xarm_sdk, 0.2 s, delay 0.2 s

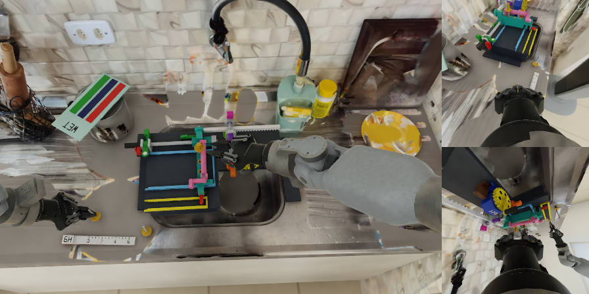R 549 -55 174, 41 76 -51, -87 49 3, 24. L 424 271 54, 18 -47 -86, -94 -35 -1, 5. Camera 126 -62 952, 48 -2 -88, -4 -100 0
right.set_servo_cartesian([548.9, -54.7, 174.4, 176.1, 59.5, -122.9])
right.set_gripper_position(199)
left.set_servo_cartesian([424.4, 270.6, 54.1, -179.4, -30.3, -69.8])
left.set_gripper_position(39)

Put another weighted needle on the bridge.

right.set_servo_cartesian([537.5, -60.5, 188.6, 135.6, 55.4, -163.0])
right.set_gripper_position(185)
left.set_servo_cartesian([442.7, 210.0, 116.2, -180.2, -45.5, -66.2])
left.set_gripper_position(0)
